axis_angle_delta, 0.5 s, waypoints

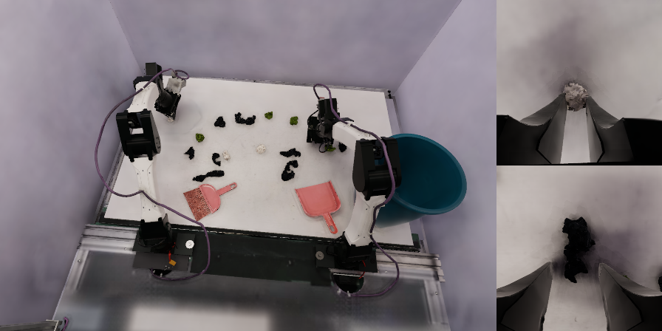R 461 -223 20, 53 0 -85, 0 -100 0, 47. L 527 394 26, 38 -13 -92, -35 -94 -1, 18. Camera -161 19 947, 46 3 -89, 8 -100 1

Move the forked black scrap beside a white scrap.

right position: 0.3 0.0 0.4; rotation: 0.06 -1.00 0.00 0.9; gripper: 2.7
left gripper: 1.6
